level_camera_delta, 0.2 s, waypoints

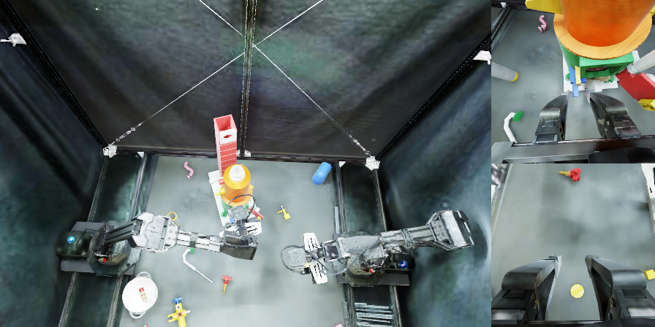R 208 1043 145, -47 88 -8, -16 0 99, 28. L -2 1141 315, -24 71 66, 96 6 28, 30. Camera 1226, 4 90 44, 100 -4 0

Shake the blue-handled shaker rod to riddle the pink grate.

R500500500500500500502 L496501501500500501499
